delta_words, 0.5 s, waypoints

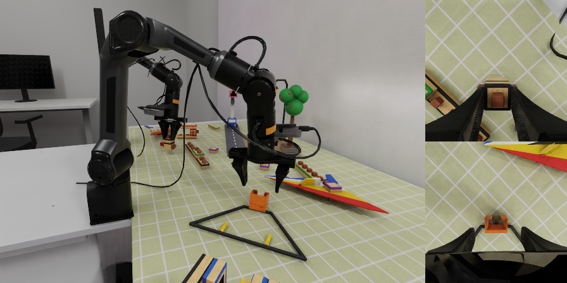R 115 248 503, 10 98 20, 91 0 -42, 70. L -173 249 906, -9 97 -23, -91 1 42, 30. Camera 319, 0 28 96, 100 -1 0

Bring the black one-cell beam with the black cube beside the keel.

R right 1 away 1 tipaway 1 close 1 L left 1 down 19 near 5 tipnear 1 cw 1 close 30
